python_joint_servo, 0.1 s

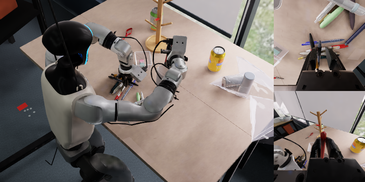R joints -84 -49 54 31 81 19 32, 429 -17 241, 52 84 -15, 83 -54 -14, 13. L joints -97 37 -91 7 -77 71 -15, 273 66 36, 1 -6 -100, -94 -34 1, 22. Camera -222 -687 1069, 37 52 -77, 81 -58 0
right.servo_j([-1.462, -0.851, 0.937, 0.538, 1.409, 0.331, 0.562])
right.gripper.move(0.013)
left.servo_j([-1.691, 0.644, -1.594, 0.115, -1.336, 1.239, -0.259])
left.gripper.move(0.022)

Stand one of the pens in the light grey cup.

right.servo_j([-1.388, -0.765, 0.947, 0.587, 1.380, 0.203, 0.541])
right.gripper.move(0.009)
left.servo_j([-1.681, 0.634, -1.601, 0.125, -1.331, 1.236, -0.253])
left.gripper.move(0.016)
